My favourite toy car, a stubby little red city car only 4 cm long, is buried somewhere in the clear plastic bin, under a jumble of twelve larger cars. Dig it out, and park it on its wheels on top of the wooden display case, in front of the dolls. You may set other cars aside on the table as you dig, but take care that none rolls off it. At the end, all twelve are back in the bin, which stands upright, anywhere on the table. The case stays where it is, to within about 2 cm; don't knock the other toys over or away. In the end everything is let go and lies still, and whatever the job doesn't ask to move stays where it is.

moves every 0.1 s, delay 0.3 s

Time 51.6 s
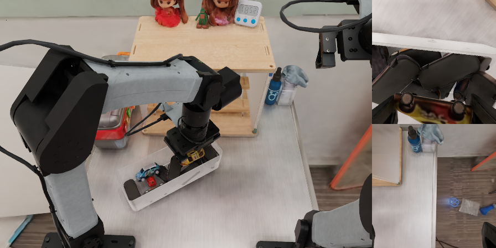C552 R573592356501589546600500498098 L499652344492599506579503561065

L499505496
L499504496
L499504496
L499504496
L499504497
L500503498
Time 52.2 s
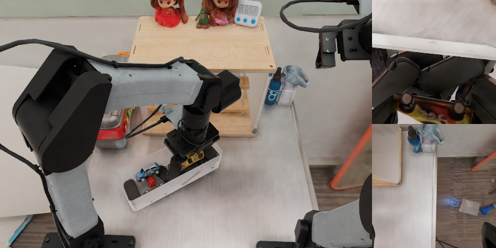C552 R573592356501589546600500498098 L499654343491599506579504561065

L500501499
hold
hold
hold
L499500500500500500514
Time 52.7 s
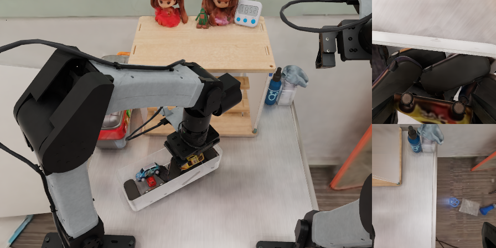C552 R573592356501589546600500498098 L499655343491599505579504561065

L499500500500500500510
hold
hold
hold
hold
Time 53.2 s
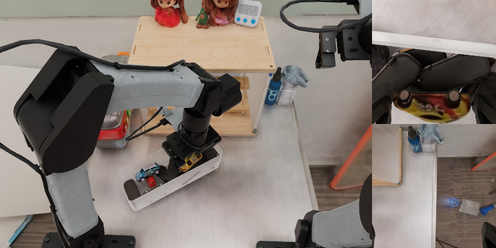C552 R573592356501589546600500498098 L499655342490599505579504561076

L504488504501500498500
L509477508503500497500
L510469509503500496500
L510463509504501496500
L501464502504503497495
L494463497505505497495
L485471489505506497494
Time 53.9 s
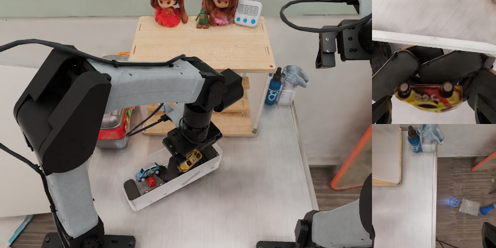C552 R573592356501589546600500498098 L499651343490599505579505561076

L477480484505507497494
L469493477503508500494
L469499478502508500494
L474501482503507500494
L479500487503507499494
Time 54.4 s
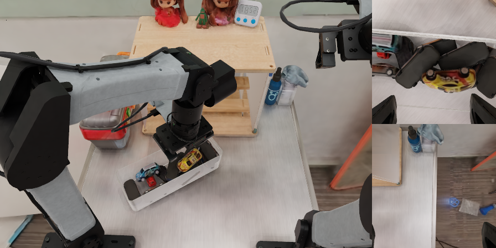C552 R573592356501589546600500498098 L491644337490599508581504558065

L484500491503506498494
L487499493503505498494
L489499495503504498494
L491499497502504499494
L493500498502503499494
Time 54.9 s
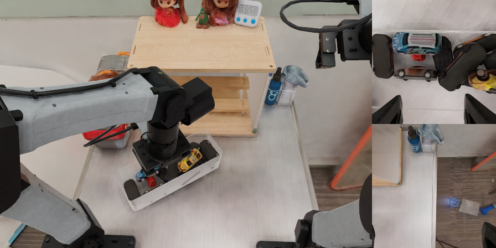C552 R573592356501589546600500498098 L482646331489599510585504553056

L493500499502503499494
L493500499502503498494
L493500499503503498494
L495499500502502498494
L497497501502501499494
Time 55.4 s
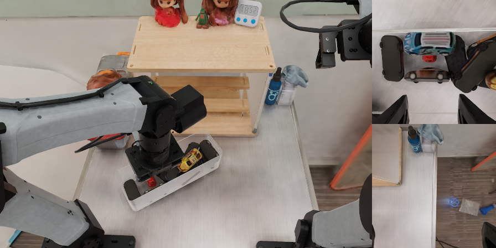C552 R573592356501589546600500498098 L479648328490599511587504550044

L499496503502501499495
L499496503
L499496502
L499496502
L499497502
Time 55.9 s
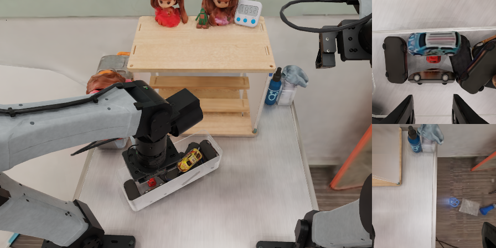C552 R573592356501589546600500498098 L478648328490599512587503549036

L499498502
hold
hold
hold
hold
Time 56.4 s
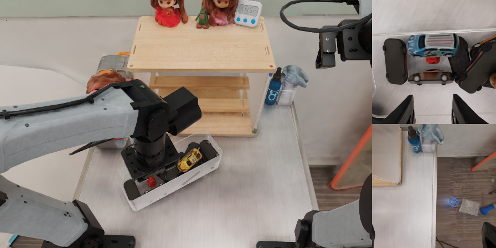C552 R573592356501589546600500498098 L477647328491599513588502548035

L499509501
L498518502499499499500
L495526502
L495528501497500500500
L496522498496500501500
L497520496495501502500
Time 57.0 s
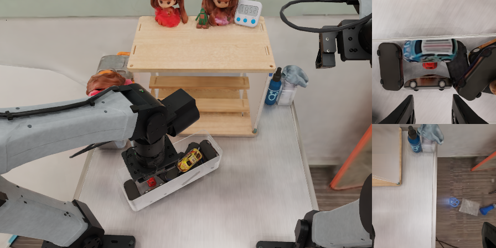C552 R573592356501589546600500498098 L477651330493599515587499549035

L499519497496501501500
L499518497496501501500
L499516496496500501500
L500515496496500500500
L499515496496500500500
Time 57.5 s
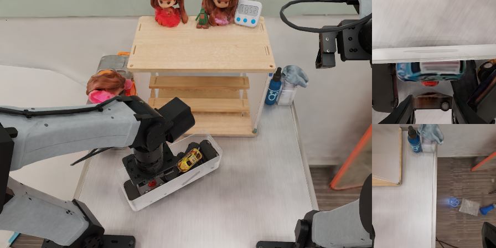C552 R573592356501589546600500498098 L476659331492599515587499549035

L499513495496500501500
L500513495496501501500
L500513496496501500500
L500513496496500500500
L499510495496500501500
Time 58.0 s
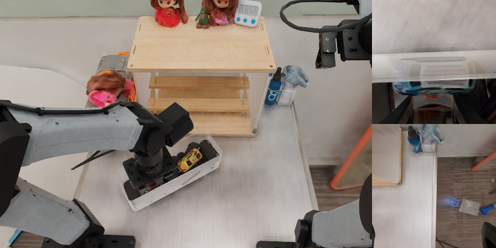C552 R573592356501589546600500498098 L476663332492599515587499549035

L500507496496500501500
L500505496497500501500
L500505496
L500504496
L500504497
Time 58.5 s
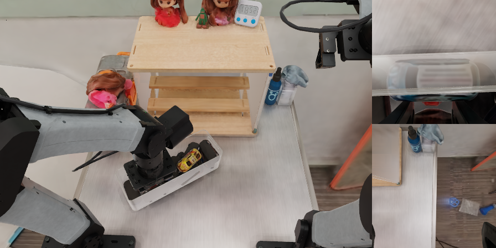C552 R573592356501589546600500498098 L476665331492599514587500549035

L500504497
L501503497
L501501498
L501501498
hold
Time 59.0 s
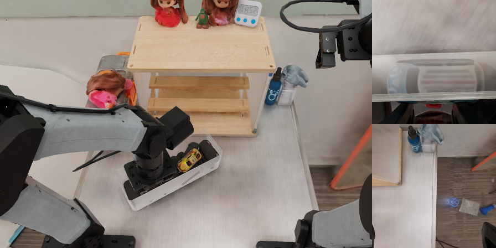C552 R573592356501589546600500498098 L475666331491599512587502549035

hold
L501500499499500499495
L501500499499500499495
L500500499500500500491
L500500499500500500491
L500500500500500500491
L499500500500500500491
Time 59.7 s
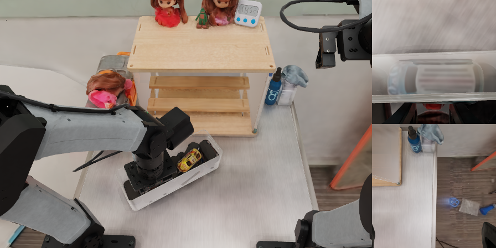C552 R573592356501589546600500498098 L475666331492599512587501549029

L499500500500500500491
L499500500500500500491
L499500500500500500495
L499500500500500500495
L505491502500500498495
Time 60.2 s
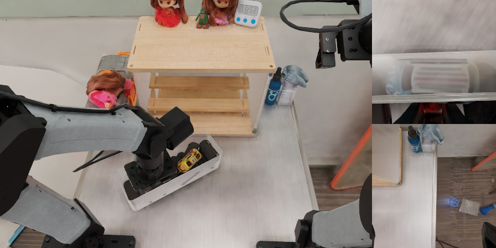C552 R573592356501589546600500498098 L476666331492599512587501549020

L510481505501500496506
L513476504499500495500
L516472504499500493500
L518472503498500491500
L518472501497500490500
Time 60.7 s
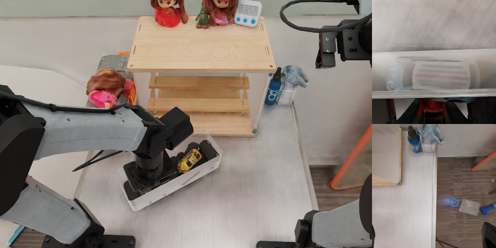C552 R573592356501589546600500498098 L475664329492599508587504549020

L517470500497500490500
L517467501498500491500
L514457504504500494500
L513449506509500497500
L513438511515503499500
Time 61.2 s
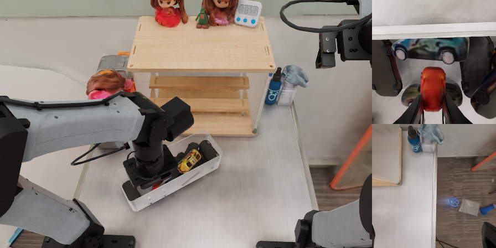C552 R573592356501589546600500498098 L478657325497600498587504549020

L513432515519505501500
L514430521521510501500
L515430524521514500500
L515430525521518500500
L515430524520520501500
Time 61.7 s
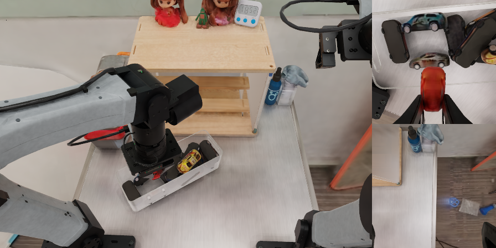C552 R573592356501589546600500498098 L481636325495600507590501543020

L514435526519522502500
L514440529519522502500
L513447534518522502500
L512451539516521502500
L509462543512517503500
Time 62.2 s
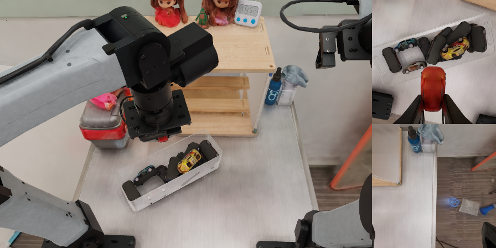C552 R573592356501589546600500498098 L487611333502596528598493521019

L506471546508513503500
L506477545505511503500
L507482544503510502500
L508486543502509501500
L508489543502508500500
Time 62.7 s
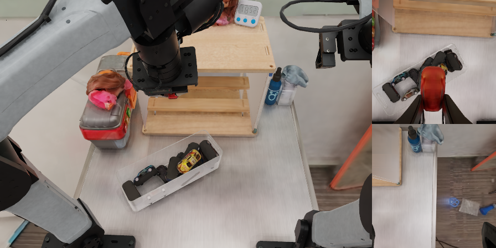C552 R573592356501589546600500498098 L491599350506593537600492502019

L506490529502507500500
L506491529503507500500
L507489535505507499500
L507490543505506499500
L506492532504505499500
